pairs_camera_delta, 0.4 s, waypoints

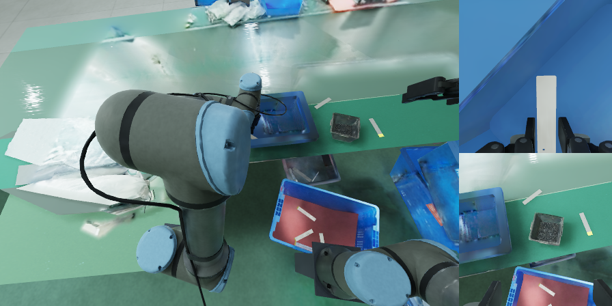R 443 -120 433, 10 -4 99, 99 7 -10, 88. L 94 -91 909, 7 45 89, 63 -71 31, 26. Camera 797, -7 -45 -89

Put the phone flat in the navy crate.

L: position x=-10 y=-38 z=-68 rotation rx=-0.1 ry=+0.0 rz=-0.1 grip=+1
